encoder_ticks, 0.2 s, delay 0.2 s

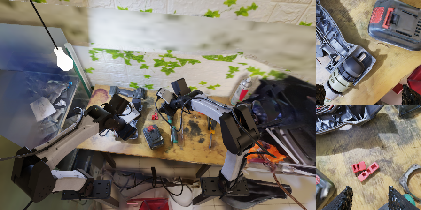R joints 28 106 72 -24 -22 -24, 369 -39 102, 26 56 -79, 86 -50 -7, 37. L joints -35 76 59 -50 6 14, 237 125 147, 25 -29 -92, -76 -64 0, 76. Camera -140 7 938, 53 -2 -84, -2 -100 1
2372,3257,2870,1777,1797,1772,37,1655,2915,2718,1474,2113,2203,76

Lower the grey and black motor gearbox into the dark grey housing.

2259,3141,2779,1848,1831,1824,50,1431,3060,2811,1428,1826,1495,86
